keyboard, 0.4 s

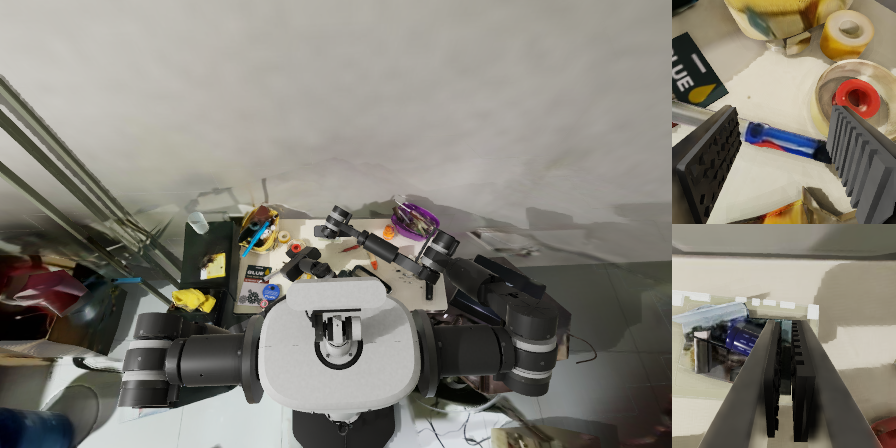R -22 1274 728, 8 85 53, 100 -7 -3, 5. L -203 1255 586, -48 73 48, 70 -1 72, 45. Camera 1327, -2 86 51, 100 2 0

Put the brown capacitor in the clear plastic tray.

R> d3 f5 w14 x5 L> x2
